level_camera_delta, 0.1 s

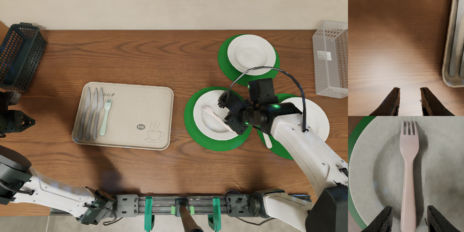R 197 686 230, -32 91 26, 65 0 76, 33. L -490 663 204, 25 93 27, 97 -26 1, 22. Camera 785, 1 95 33, 100 -1 0

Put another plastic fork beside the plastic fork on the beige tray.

R497510502499500500501 L500500500500500500499
